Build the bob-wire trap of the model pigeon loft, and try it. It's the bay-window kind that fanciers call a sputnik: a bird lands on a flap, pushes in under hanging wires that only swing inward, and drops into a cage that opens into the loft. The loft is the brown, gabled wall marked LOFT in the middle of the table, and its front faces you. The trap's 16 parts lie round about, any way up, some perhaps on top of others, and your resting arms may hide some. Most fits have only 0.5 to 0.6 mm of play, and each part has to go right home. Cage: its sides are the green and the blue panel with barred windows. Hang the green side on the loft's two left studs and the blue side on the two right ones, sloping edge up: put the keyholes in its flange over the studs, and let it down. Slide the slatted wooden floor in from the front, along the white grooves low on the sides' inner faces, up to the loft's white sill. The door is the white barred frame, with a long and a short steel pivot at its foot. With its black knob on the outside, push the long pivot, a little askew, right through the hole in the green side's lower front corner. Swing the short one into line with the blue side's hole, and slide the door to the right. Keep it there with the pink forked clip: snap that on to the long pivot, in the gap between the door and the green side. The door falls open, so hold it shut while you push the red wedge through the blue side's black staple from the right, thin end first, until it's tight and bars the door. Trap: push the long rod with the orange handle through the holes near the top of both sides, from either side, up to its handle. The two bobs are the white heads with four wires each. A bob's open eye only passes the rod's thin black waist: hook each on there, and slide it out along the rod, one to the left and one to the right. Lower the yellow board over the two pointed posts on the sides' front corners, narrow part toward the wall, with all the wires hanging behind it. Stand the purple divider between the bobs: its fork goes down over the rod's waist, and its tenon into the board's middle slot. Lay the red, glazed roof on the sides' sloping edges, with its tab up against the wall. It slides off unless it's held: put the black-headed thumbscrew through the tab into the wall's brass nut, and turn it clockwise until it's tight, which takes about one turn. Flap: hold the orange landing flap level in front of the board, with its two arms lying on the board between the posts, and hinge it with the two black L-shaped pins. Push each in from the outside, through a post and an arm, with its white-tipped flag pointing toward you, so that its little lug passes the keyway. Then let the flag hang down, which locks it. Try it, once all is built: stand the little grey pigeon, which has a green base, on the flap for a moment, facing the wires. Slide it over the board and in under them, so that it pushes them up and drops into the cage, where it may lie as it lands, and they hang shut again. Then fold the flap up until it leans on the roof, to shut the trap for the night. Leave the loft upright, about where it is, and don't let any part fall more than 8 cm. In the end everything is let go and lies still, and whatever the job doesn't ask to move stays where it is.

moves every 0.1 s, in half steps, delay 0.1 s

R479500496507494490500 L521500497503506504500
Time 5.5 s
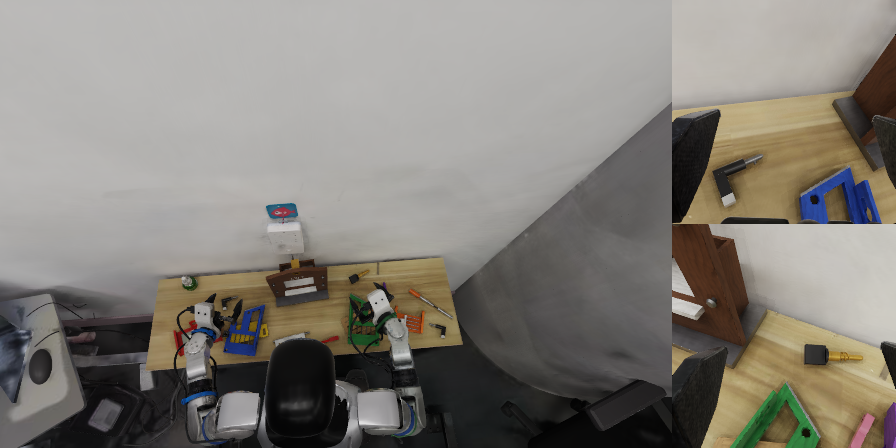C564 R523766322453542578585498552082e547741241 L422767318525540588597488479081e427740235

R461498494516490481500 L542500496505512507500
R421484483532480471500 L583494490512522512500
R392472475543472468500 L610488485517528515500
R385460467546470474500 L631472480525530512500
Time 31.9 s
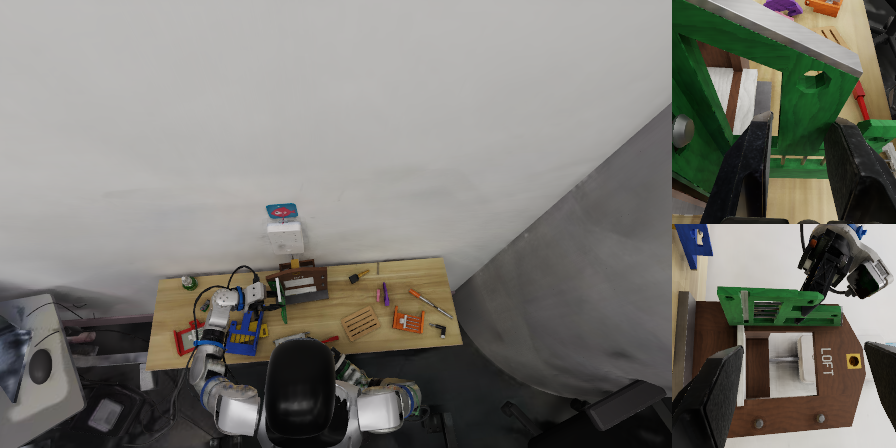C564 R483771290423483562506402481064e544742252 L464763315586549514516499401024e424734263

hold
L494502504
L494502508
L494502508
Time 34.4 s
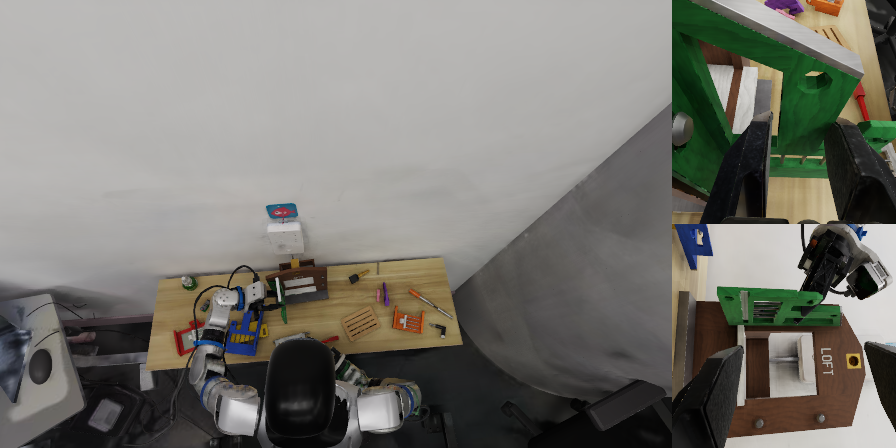C564 R483771290423483562506402481064e544742252 L464763315586549512516498401024e424734264

L496498507
L497498505
L496498507
L496498507
L496498507
L496498507
L496498507
L497498505
L497498505
L499498506
L498498504501498498490
L500500500500500500490
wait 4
L500500500500500500514
L500500500500500500511
L500500500500500500509
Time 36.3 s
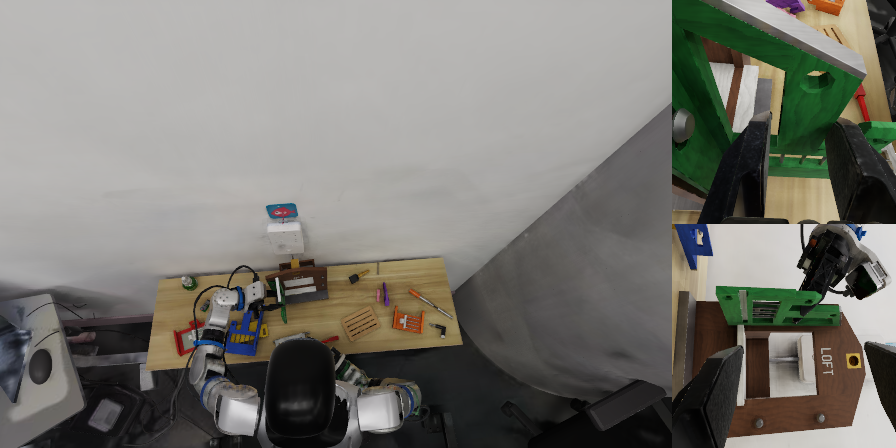C564 R483771290423483562506402481064e544742252 L464764316586550515518497402033e424734264

L503498495
L503500495
L501500494
L492496494
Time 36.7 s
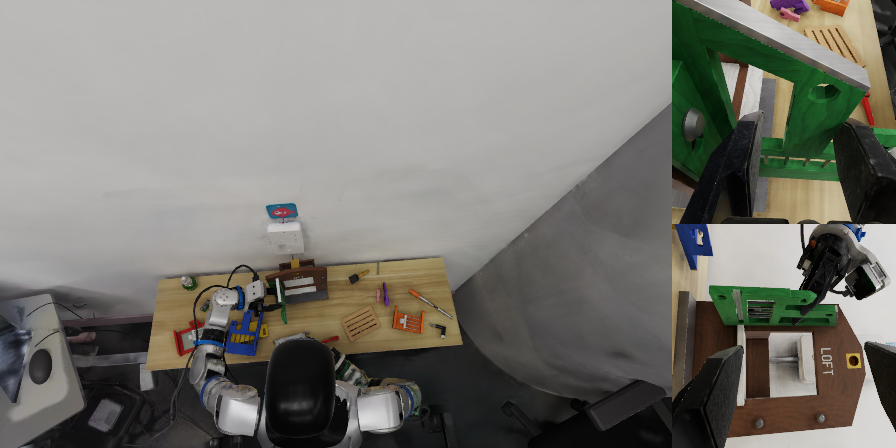C564 R483771290423483562506402481064e544742252 L464763316586550514517498402034e424734264

L485492495
L482488496
L486490497
L487490498
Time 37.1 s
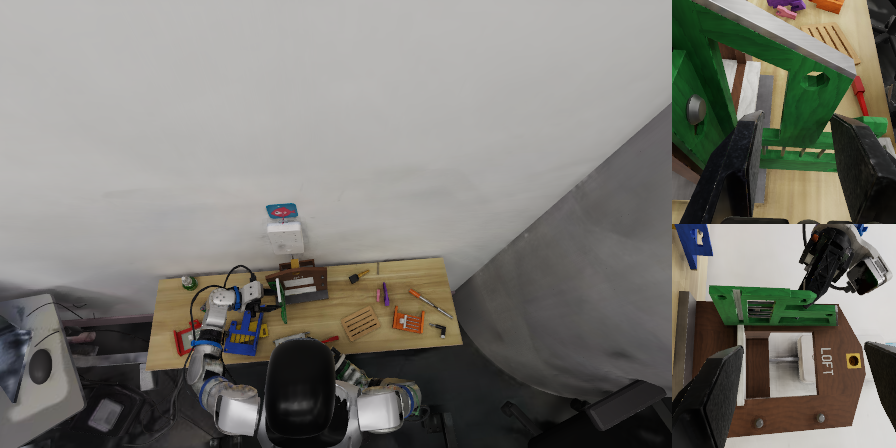C564 R483771290423483562506402481064e544742252 L461762315586550513516497401034e422733263

L487490498e484484496
L483490498e481482497
L487492496
L496496498
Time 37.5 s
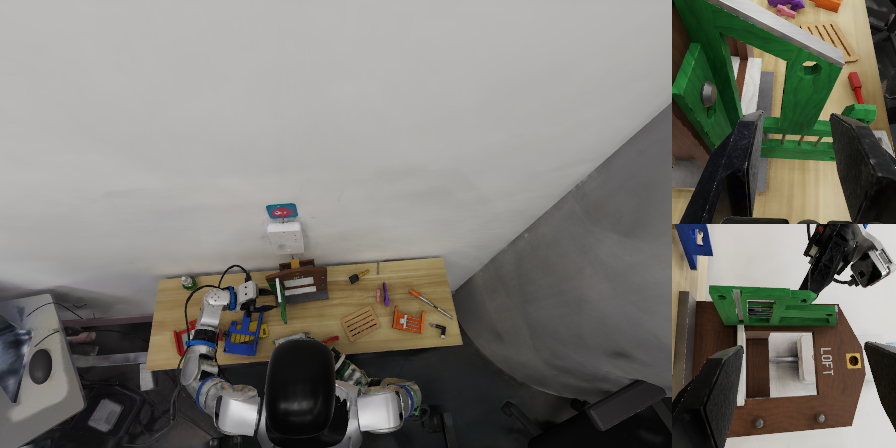C564 R483771290423483562506402481064e544742252 L459761314586550513516497401034e421731263

hold
hold
hold
L483492498
L469484496
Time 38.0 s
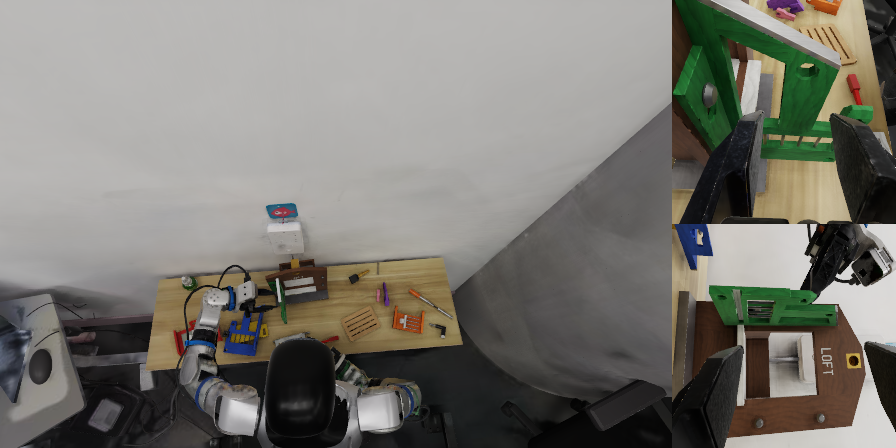C564 R483771290423483562506402481064e544742252 L458760314586550513516498401034e420731261

L471498486504484500515
L483516480507468499515
L491532464506442501509
L492532458505424503500
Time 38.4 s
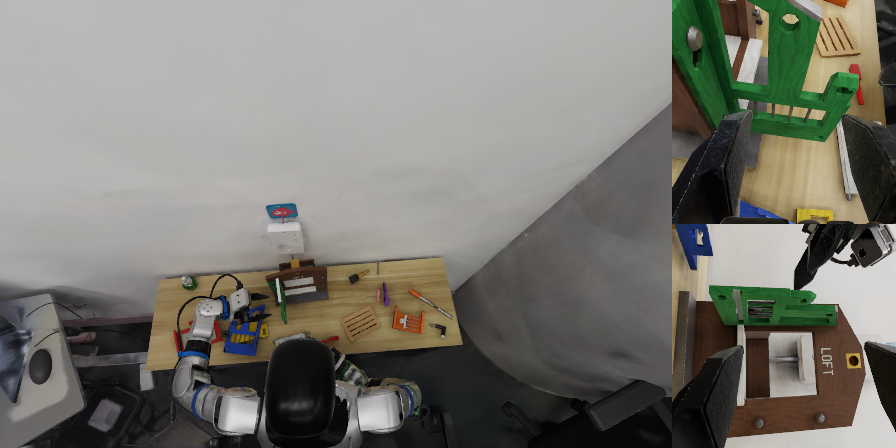C564 R483771290423483562506402481064e544742252 L454765309582551528533497406048e417730250

L484532447501412507500
L477530448496408507500
L465532445490408511500e525480383
L453536437484410514500e536478395
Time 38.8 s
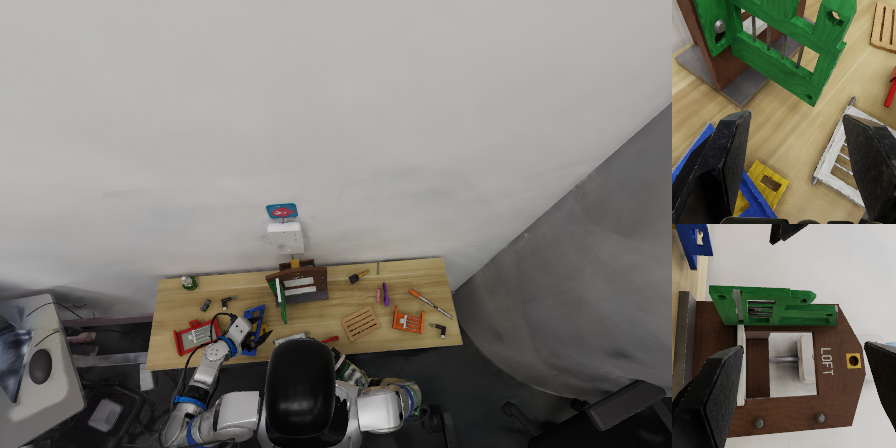C564 R483771290423483562506402481064e544742252 L448774295548559565582496443048e419729225

L452536429481418515500
L456534427480424513500
L462528437482444513500
L474522445484460510500
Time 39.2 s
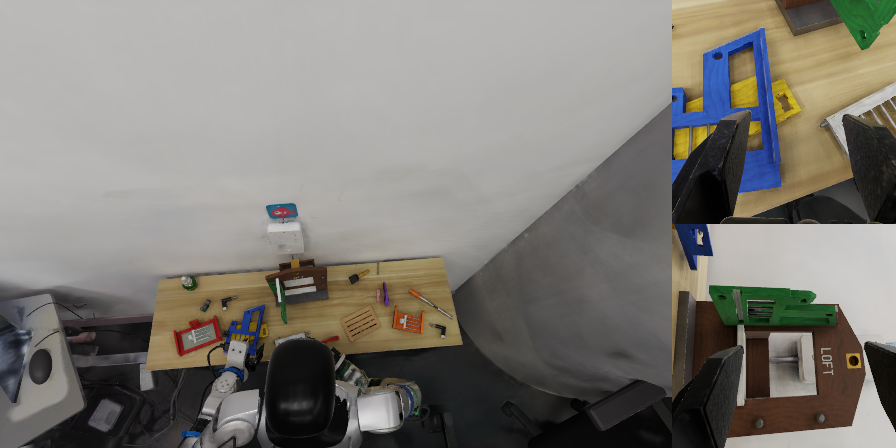C564 R483771290423483562506402481064e544742252 L440779284513568572599498484048e426726213

L490514466489482508500
L499508479494494504500
L503504486
L504504487
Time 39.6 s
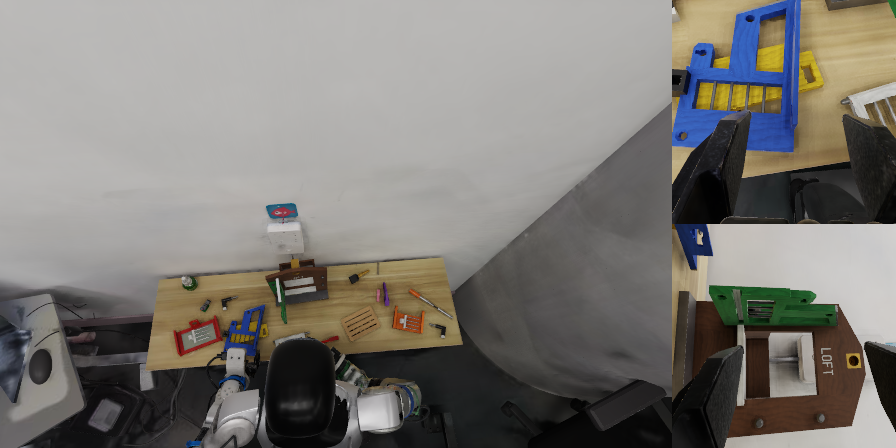C564 R483771290423483562506402481064e544742252 L439780282508570571599499490048e428726210

L504504487
L504504488
L504504491
L503502495
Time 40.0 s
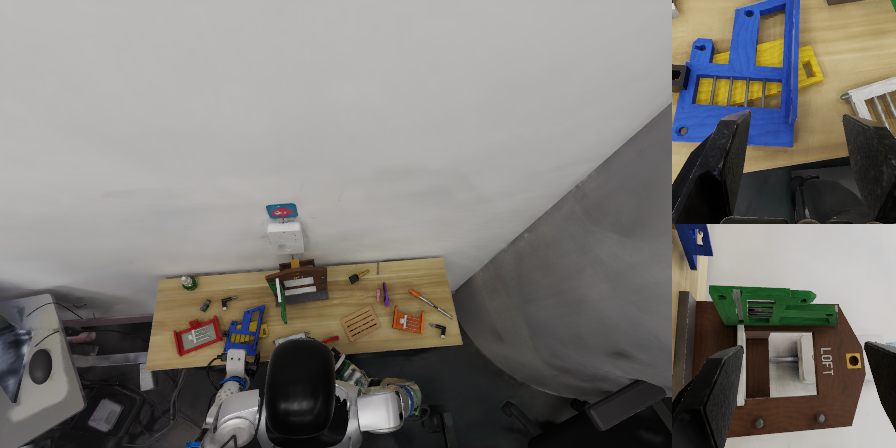C564 R483771290423483562506402481064e544742252 L439780281508570571599500489048e428725210

L503502495
hold
hold
hold
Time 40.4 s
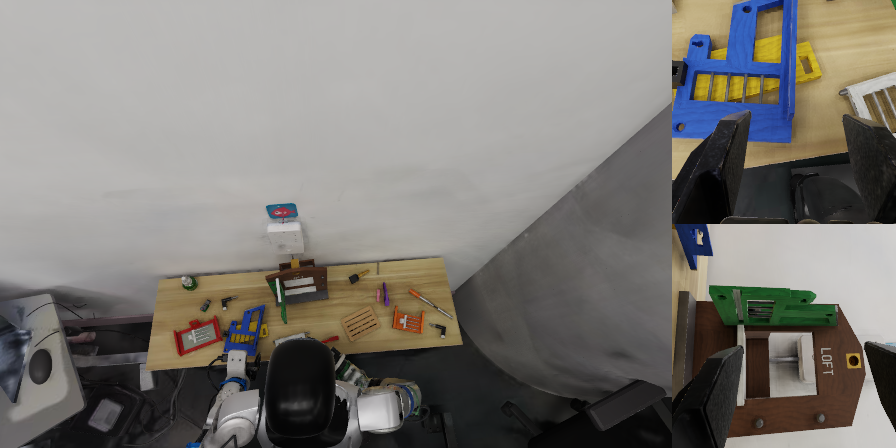C564 R483771290423483562506402481064e544742252 L440780280508571570599500489048e428726210

hold
L501514516500500500473
L503530530502500501473
L502544537499500502484
L500548527
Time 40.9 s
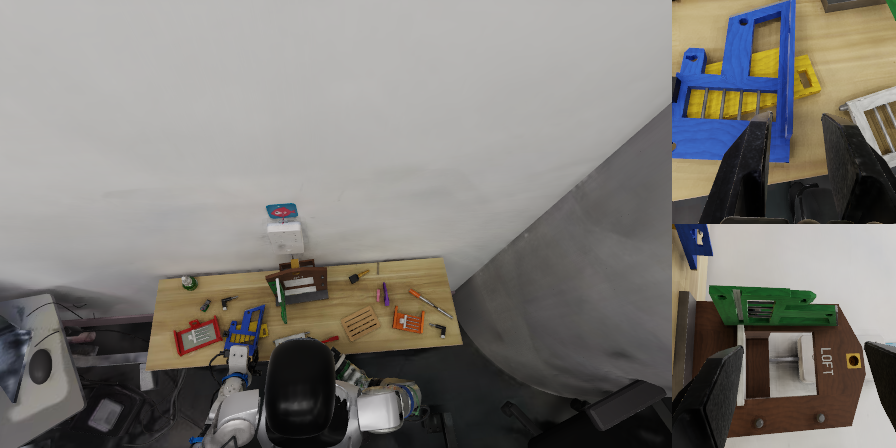C564 R483771290423483562506402481064e544742252 L441784286508569572599500489023e429730214

L500540522
L497528510
L498520508
L499518511499500502500
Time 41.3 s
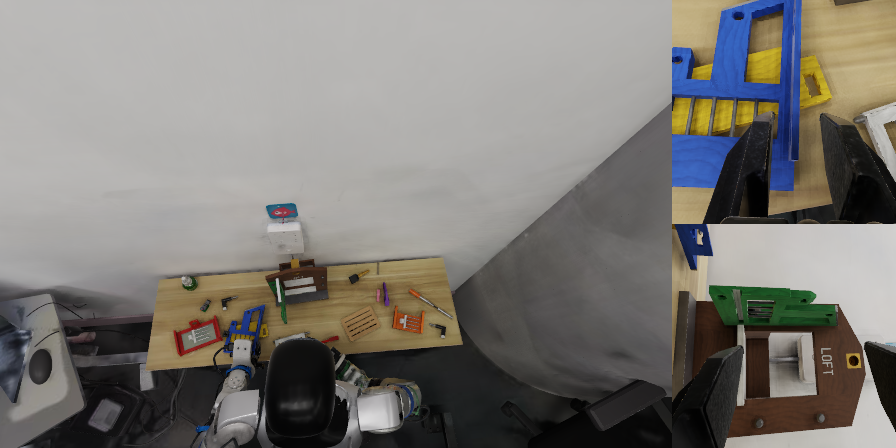C564 R483771290423483562506402481064e544742252 L440788289507570571599500489023e430734217

L502518514
L501514512
L500512509
L499510511
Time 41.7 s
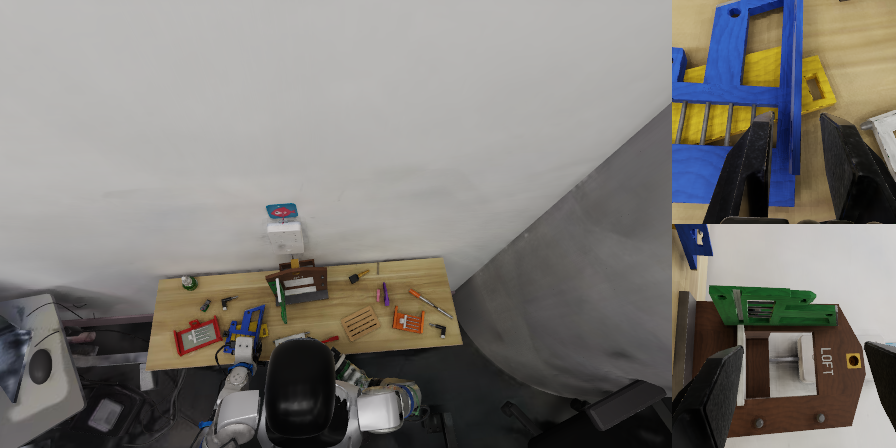C564 R483771290423483562506402481064e544742252 L441791291507570571599501489023e430736219

L500512513
L500512513
L500508509
L500504504
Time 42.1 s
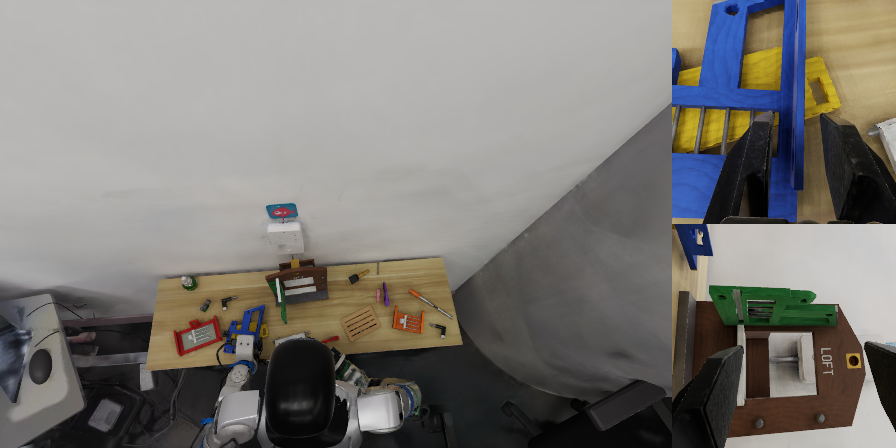C564 R483771290423483562506402481064e544742252 L441793292507571570599501490023e431737221

L500500504502500501477
L500500504502500501477
L500500504502500501489
hold
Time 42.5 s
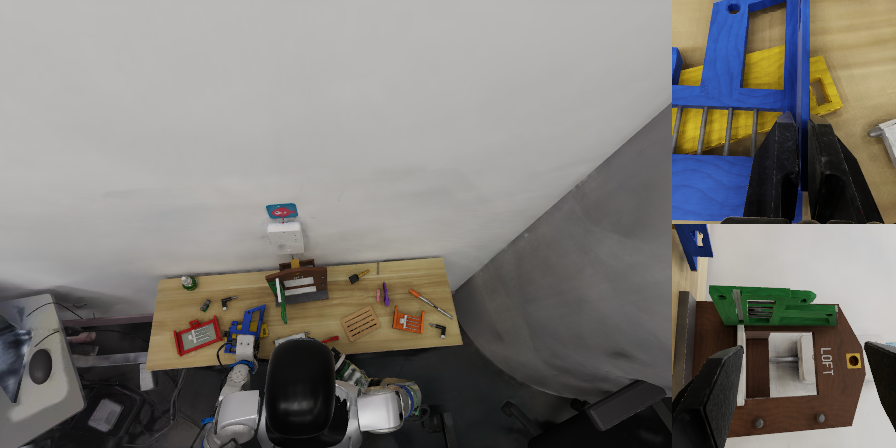C564 R483771290423483562506402481064e544742252 L441793292507570571599501489004e431738221

hold
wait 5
L500478500
L500454500
L498436508511500514497
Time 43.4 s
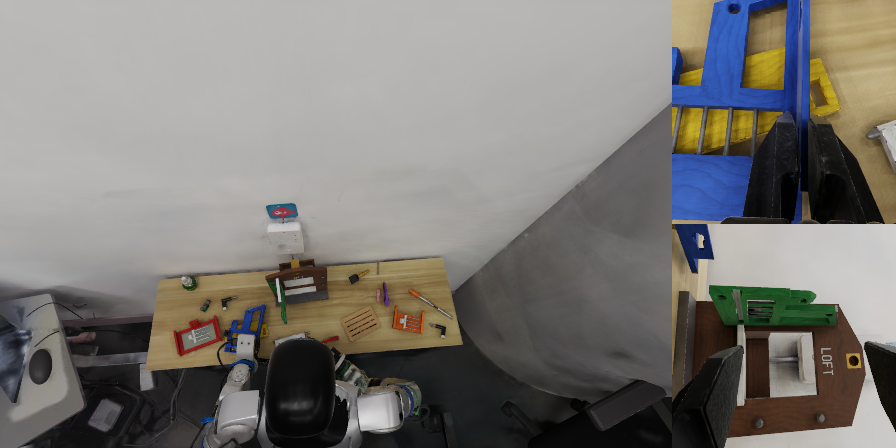C564 R483771290423483562506402481064e544742252 L441789292507570571599502488004e430737220

L496434518521500530497
R502486519487502507480 L487428527535498555497
R503472539477506515480 L480418530542500572497
R502436564462504528489 L473406531549498580497
